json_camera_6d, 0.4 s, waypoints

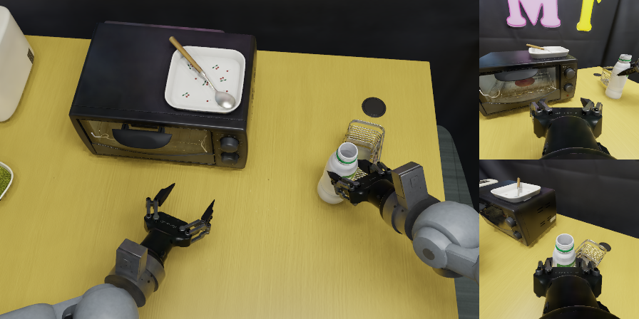R 203 15 965, -33 -33 89, 90 -38 19, 56. L -89 65 942, 38 -59 71, 91 36 -18, 84. Camera 995, 0 -45 -89
{"right": {"position": [0.203, 0.015, 0.965], "rotation": [-0.278, -0.862, -0.424, 0.904, -0.385, 0.188], "gripper": 0.056}, "left": {"position": [-0.089, 0.065, 0.942], "rotation": [0.154, -0.720, -0.677, 0.914, 0.364, -0.179], "gripper": 0.084}}

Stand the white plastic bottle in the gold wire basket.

{"right": {"position": [0.199, 0.006, 0.936], "rotation": [-0.278, -0.861, -0.425, 0.904, -0.384, 0.188], "gripper": 0.050}, "left": {"position": [-0.089, 0.065, 0.942], "rotation": [0.154, -0.719, -0.678, 0.914, 0.364, -0.179], "gripper": 0.085}}
